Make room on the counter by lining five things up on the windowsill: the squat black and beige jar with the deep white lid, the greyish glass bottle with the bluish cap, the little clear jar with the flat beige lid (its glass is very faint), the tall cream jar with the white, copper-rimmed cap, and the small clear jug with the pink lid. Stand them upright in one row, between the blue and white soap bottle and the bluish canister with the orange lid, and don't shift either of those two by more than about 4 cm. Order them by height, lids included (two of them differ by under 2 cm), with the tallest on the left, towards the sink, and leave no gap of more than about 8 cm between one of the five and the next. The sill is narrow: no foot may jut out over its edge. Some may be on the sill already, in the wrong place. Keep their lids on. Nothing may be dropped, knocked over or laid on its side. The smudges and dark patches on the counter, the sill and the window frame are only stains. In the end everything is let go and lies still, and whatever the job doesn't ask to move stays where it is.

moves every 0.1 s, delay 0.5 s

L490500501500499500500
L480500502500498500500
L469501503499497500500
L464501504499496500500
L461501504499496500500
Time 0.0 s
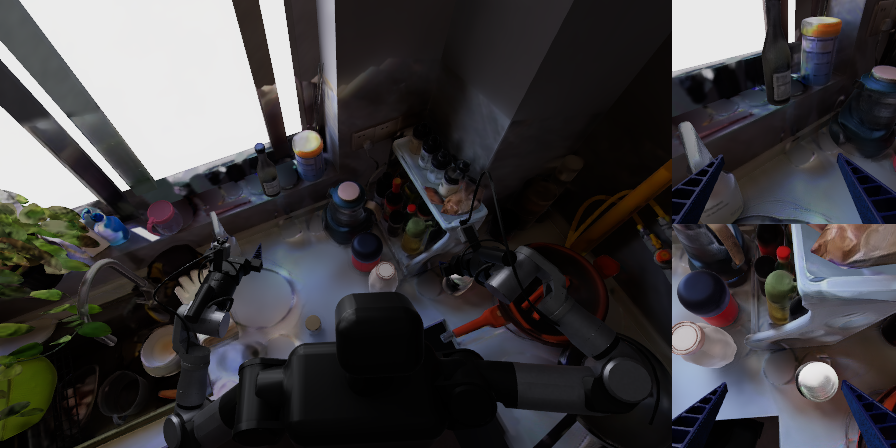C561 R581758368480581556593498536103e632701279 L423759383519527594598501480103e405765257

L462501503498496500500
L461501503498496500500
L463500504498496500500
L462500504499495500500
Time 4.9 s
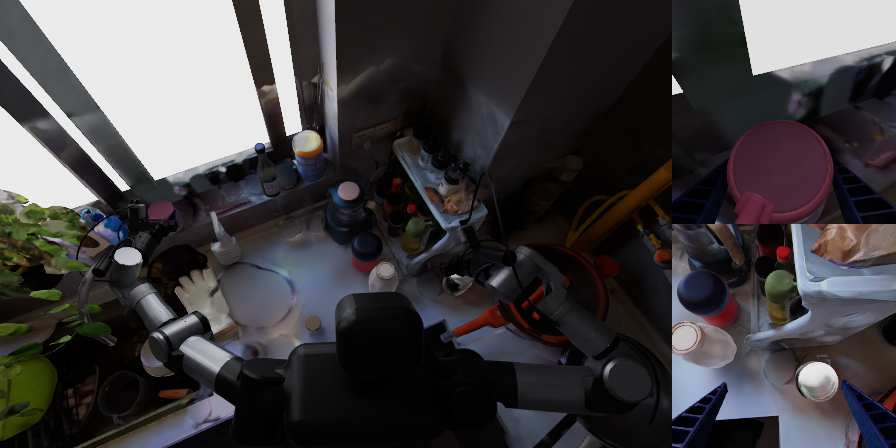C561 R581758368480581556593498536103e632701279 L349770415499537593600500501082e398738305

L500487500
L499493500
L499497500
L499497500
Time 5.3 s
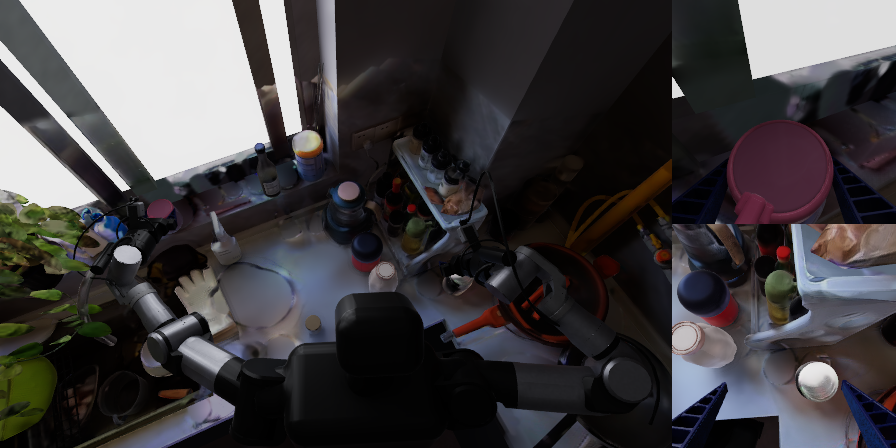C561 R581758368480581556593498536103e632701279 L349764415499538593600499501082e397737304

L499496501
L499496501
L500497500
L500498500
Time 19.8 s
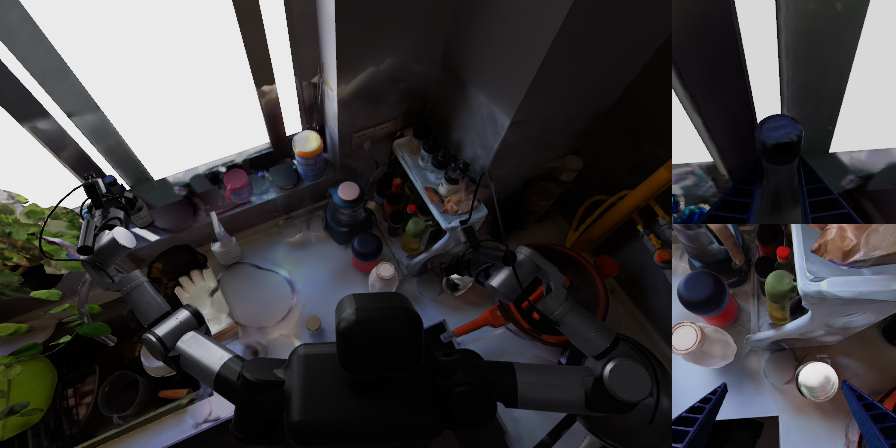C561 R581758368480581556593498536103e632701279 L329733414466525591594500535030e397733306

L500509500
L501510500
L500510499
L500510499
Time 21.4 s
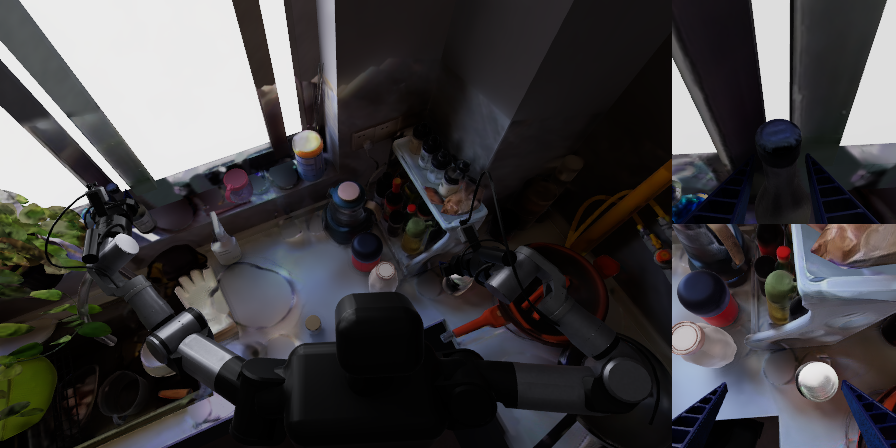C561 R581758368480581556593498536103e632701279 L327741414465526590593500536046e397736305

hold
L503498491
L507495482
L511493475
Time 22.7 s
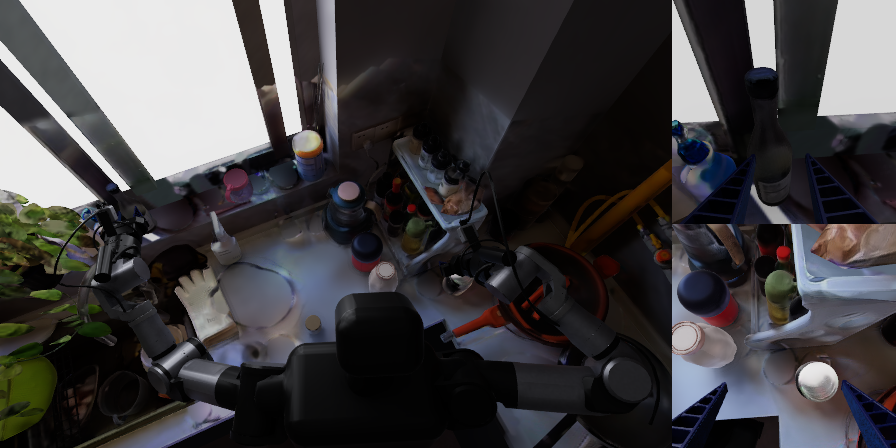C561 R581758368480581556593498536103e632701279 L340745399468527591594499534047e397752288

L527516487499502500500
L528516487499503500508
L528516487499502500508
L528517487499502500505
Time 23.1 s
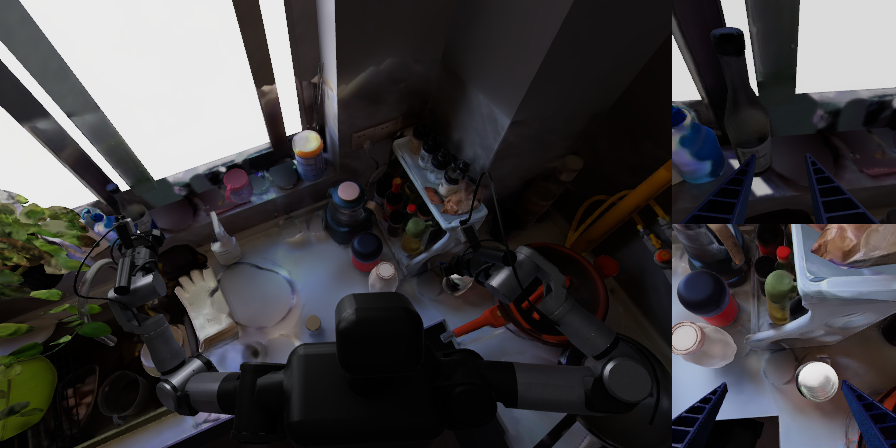C561 R581758368480581556593498536103e632701279 L352753392471529591595500530047e401761279

L530516488499503500500
L530517488498503500500
L530517488498503500500
L530517488498503500507
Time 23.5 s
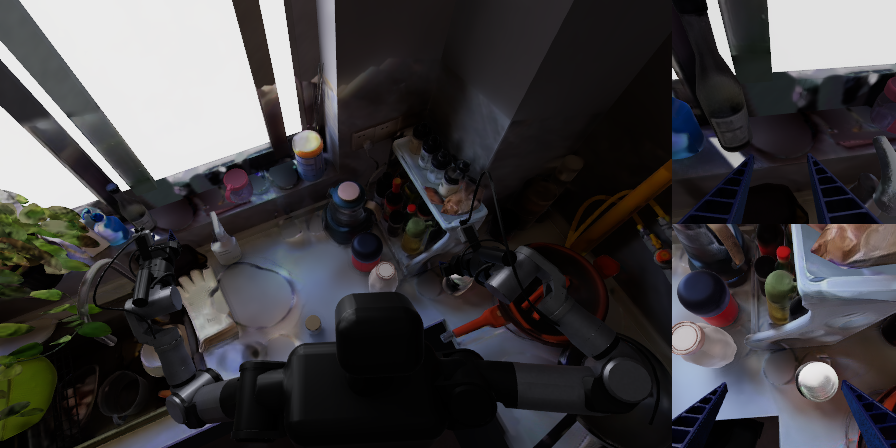C561 R581758368480581556593498536103e632701279 L364760386474531591596500528054e406768271

L531518488498504500507
L531517489499504500500
L530517489499503500505
L531516488498504500500
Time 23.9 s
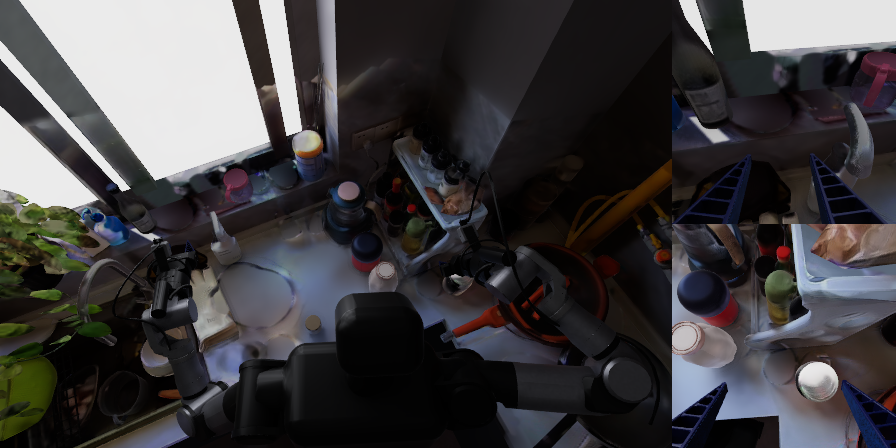C561 R581758368480581556593498536103e632701279 L374767382477533592597500524054e412772265

L531515488498504499500
L531516488499504499500
L531516488499504500500
L530516488498504500500
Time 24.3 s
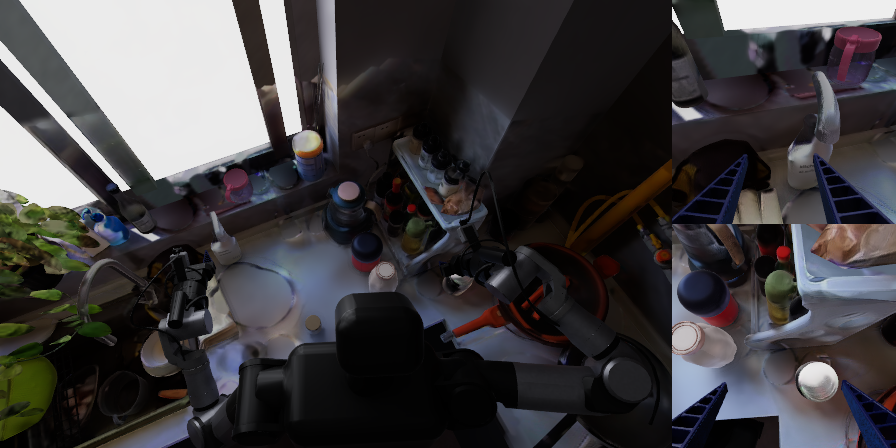C561 R581758368480581556593498536103e632701279 L386774377481535592598500520062e419776258

L531515488498505500508
L531515488498505500508
L531516487498504500500
L531515487498505500505e506491476
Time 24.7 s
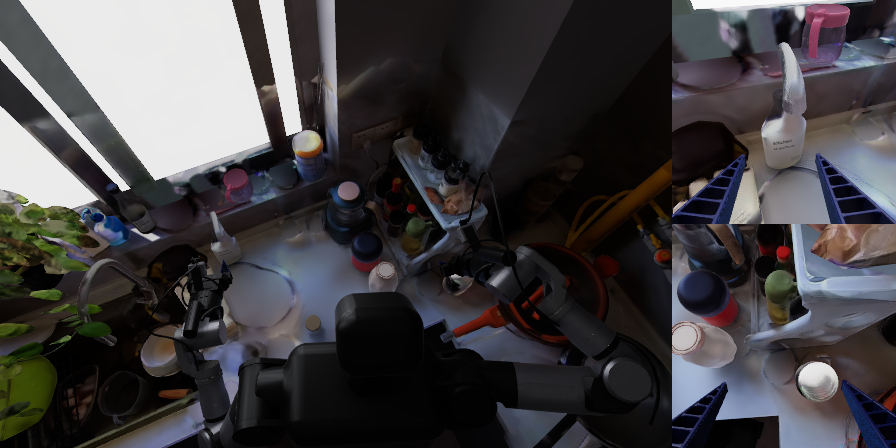C561 R581758368480581556593498536103e632701279 L398781372487538592599500515065e426778251

L532515486498506499500e501487475
L531516486498506500500
L530515486498505500505
L531514485498506499505
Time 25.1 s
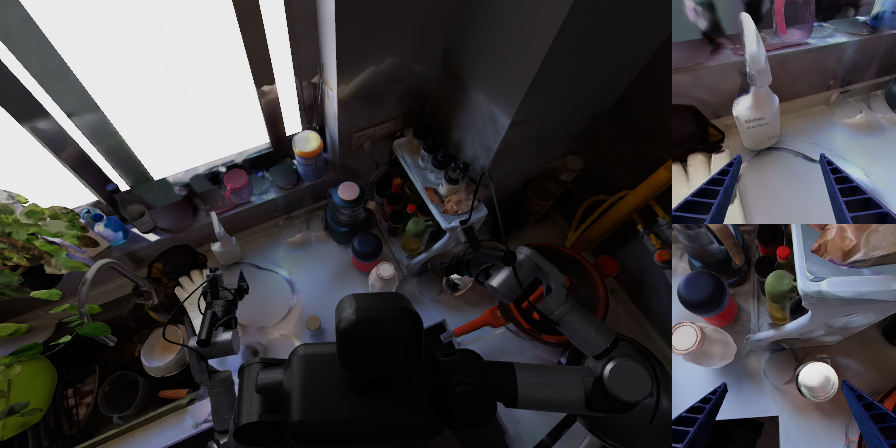C561 R581758368480581556593498536103e632701279 L410788366492541591600501508072e432777243

L531514484498506500500e499484479
L530514483498506500500e496482478
L531514482498508500500
L529514482498507500500
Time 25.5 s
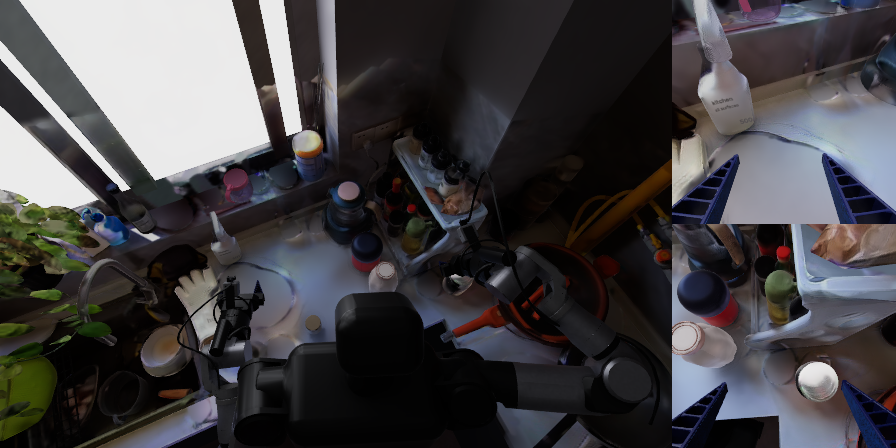C561 R581758368480581556593498536103e632701279 L423794361499543590600500501078e435773234

L529514481498507500500
L529513479498508499500
L528513479498509499500e490479485
L526513477498509500500
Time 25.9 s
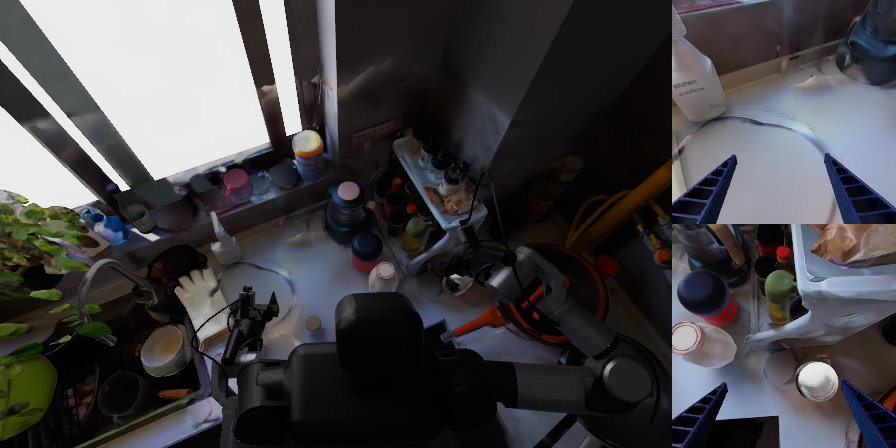C561 R581758368480581556593498536103e632701279 L436801353508546588600501490081e436767226

L525514475498509500500
L525514474498510500500
L523514473499511500500
L520512473499510500500
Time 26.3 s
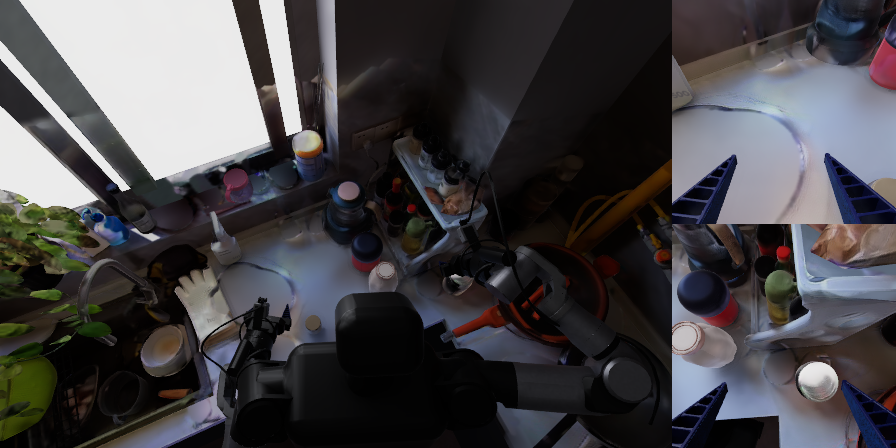C561 R581758368480581556593498536103e632701279 L446805346517547586598500480081e435761220

L516511476498509500500
L514508482499507500500
L510507485499506500500
L508505487499505499500
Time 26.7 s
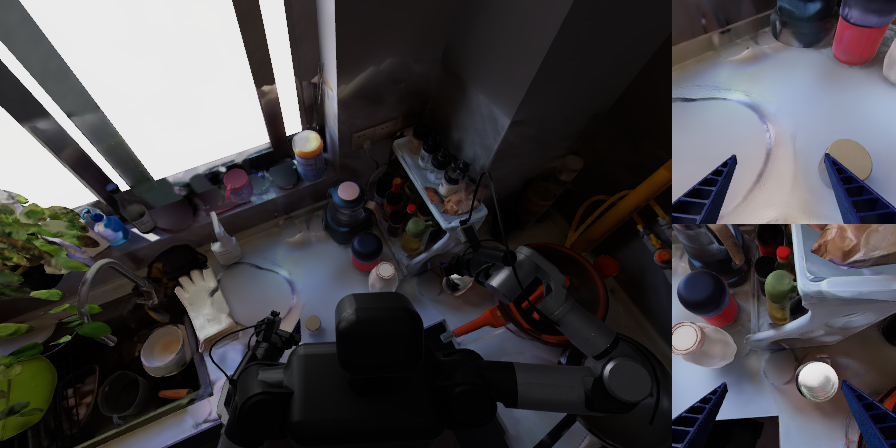C561 R581758368480581556593498536103e632701279 L457811334531549582593501465081e427751217

L506504489500505500500
L506504491500504500500
L505503492499503500500
L504502494499503500500
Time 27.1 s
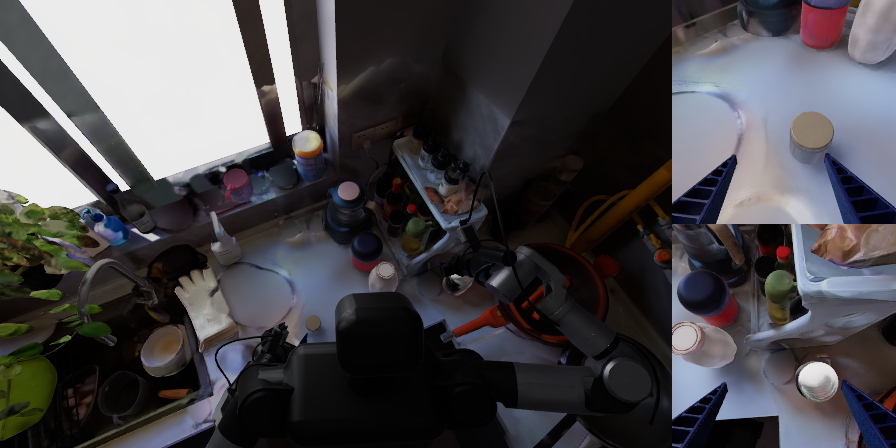C561 R581758368480581556593498536103e632701279 L461814328538550578590500456081e419744218

L504501494500503500500
L505502494500503500500
L504502496
L502500499
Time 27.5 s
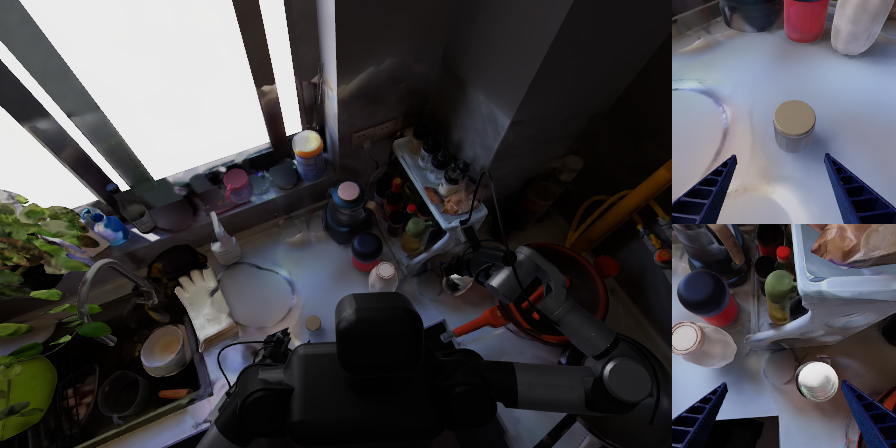C561 R581758368480581556593498536103e632701279 L463815324542550575587500451081e413740220

hold
hold
hold
L505505508
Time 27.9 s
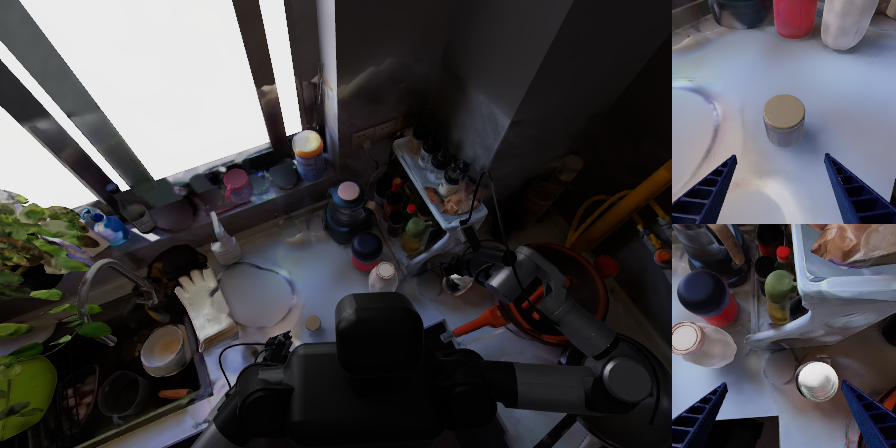C561 R581758368480581556593498536103e632701279 L465816322545551574586500448081e411740221

L510511516
L514515523
L516517526
L516515525
L514514522
L511511518
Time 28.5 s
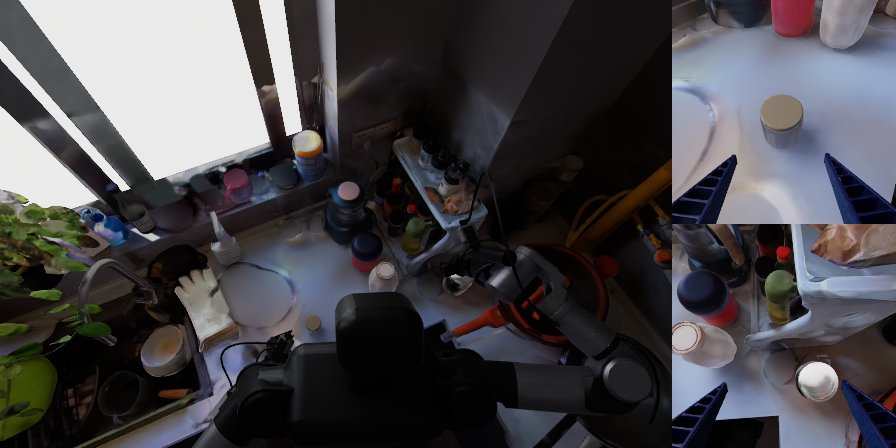C561 R581758368480581556593498536103e632701279 L467818324545551574585500448081e414745222

L509509515
L505505509500500500460
L502502503500500499460
L500501500500500499463
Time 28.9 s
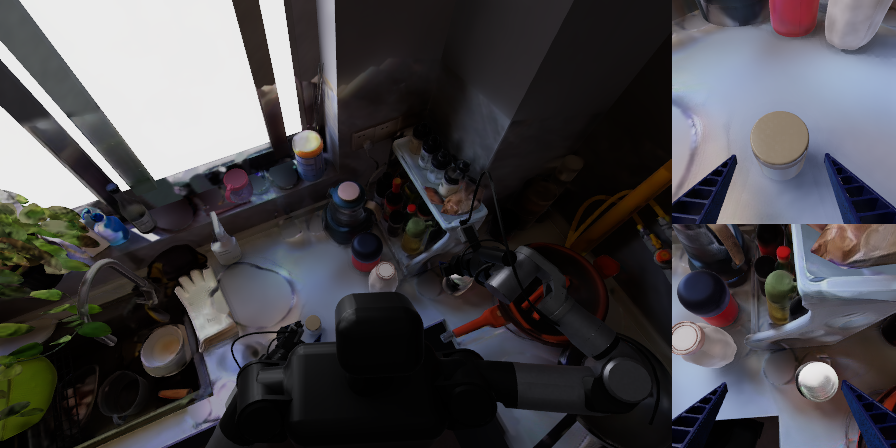C561 R581758368480581556593498536103e632701279 L473825334545550574586500448081e422758225

L500500500500500500478
L500500500500500500478
L500500500500500500478
L500490500
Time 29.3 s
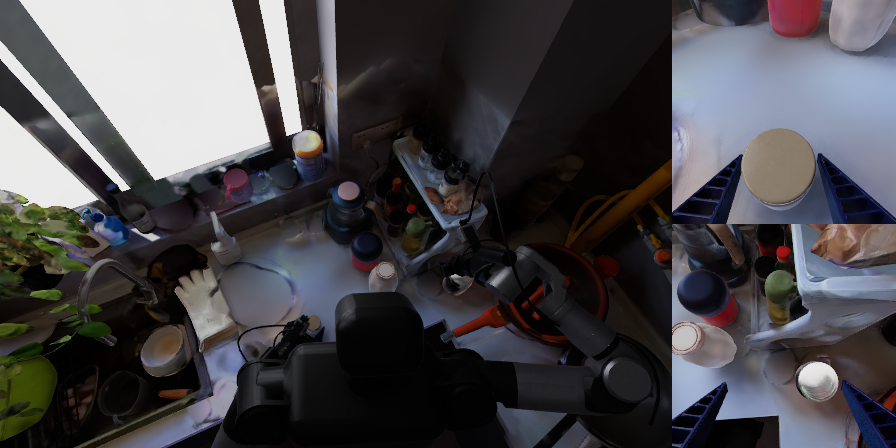C561 R581758368480581556593498536103e632701279 L475827338545550574586500448053e425764228

L500479500
L499463501
L499454501
L499469502
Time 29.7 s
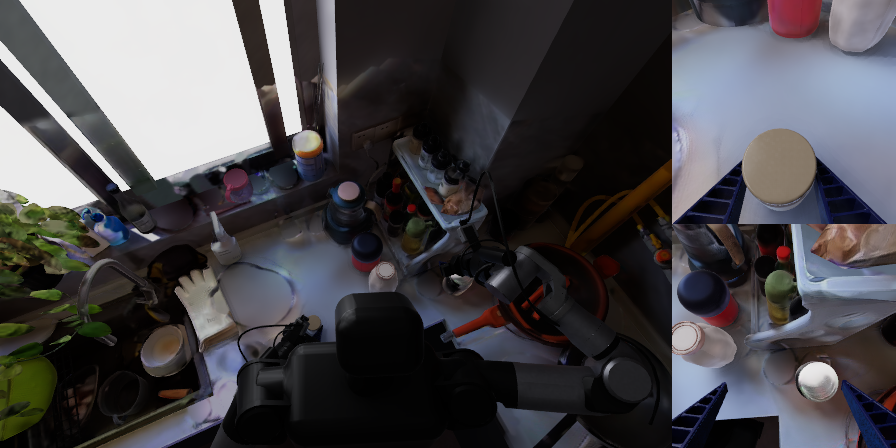C561 R581758368480581556593498536103e632701279 L475827338545550574585500448054e425763228

L499489502
hold
hold
L496497510
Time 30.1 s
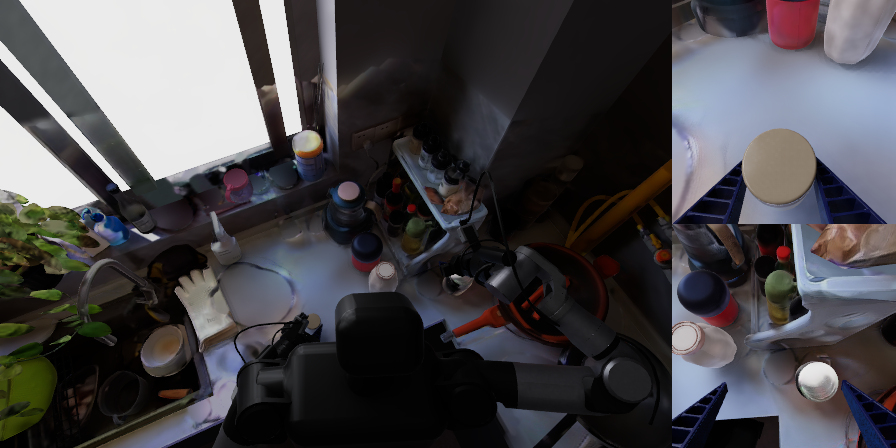C561 R581758368480581556593498536103e632701279 L476815337545551573585499448054e426762225

L492494520500499500490
L489489531501498500490
L489489534501497500490
L489488535502497500490
L489488535501496501490
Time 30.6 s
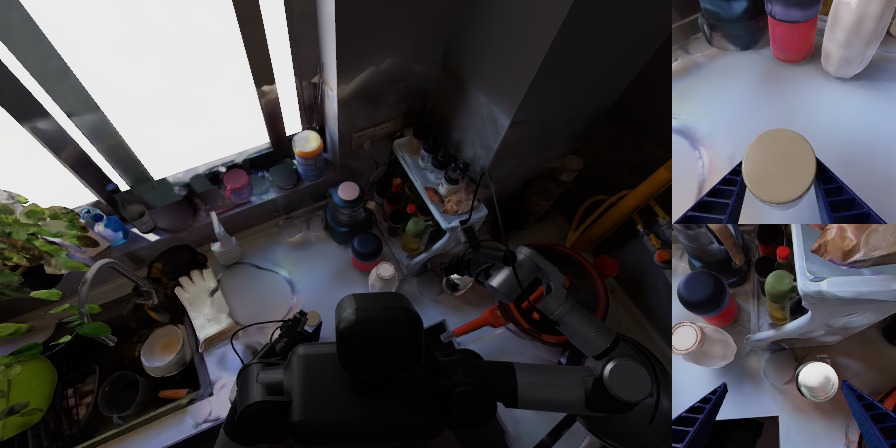C561 R581758368480581556593498536103e632701279 L475812340545551573585499448054e426763227

L489487535501495501490
L491485535502496500490
L490486535501494500490
L490485535501493500490
